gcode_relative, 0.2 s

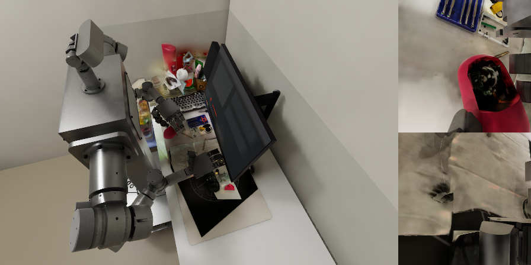R 341 -84 34, 11 53 -84, -94 33 9, 87, tips -60 -46 148, -84 -142 146, -64 -167 144, -6 -90 64. L 223 139 72, -7 -5 -100, 74 -67 -1, 48, tips -57 82 129, -68 144 127, -40 155 127, -11 105 32. Camera 181 -537 973, 16 55 -82, 96 -28 0

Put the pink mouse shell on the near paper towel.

T1 G91 G1 X-1.2 Y5.9 Z0.3 A0.0 B0.0 C0.0 S87.0
T2 G91 G1 X0.0 Y0.0 Z0.0 A0.0 B0.0 C0.0 S46.6
